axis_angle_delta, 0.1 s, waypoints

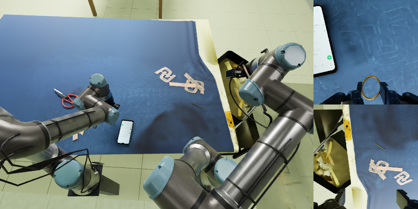R 375 -407 419, 46 1 -89, 0 100 2, 88. L 401 243 56, -1 0 -100, 35 94 0, 35. Camera -120 -37 1059, 49 0 -87, -1 -100 0

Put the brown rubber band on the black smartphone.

left position: -10.1 -5.9 0.0; rotation: 0.17 -0.27 0.95 0.6; gripper: 0.0
